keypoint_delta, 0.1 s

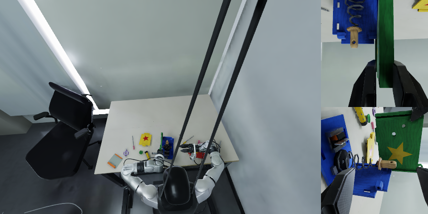R 140 954 393, -96 26 9, -25 -96 11, 59. L -19 925 373, 6 55 83, -100 0 8, 13. Camera 1094, -1 76 65, 100 2 0

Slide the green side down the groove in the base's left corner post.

R500500500499496500501504500 L500509500513500499487500501
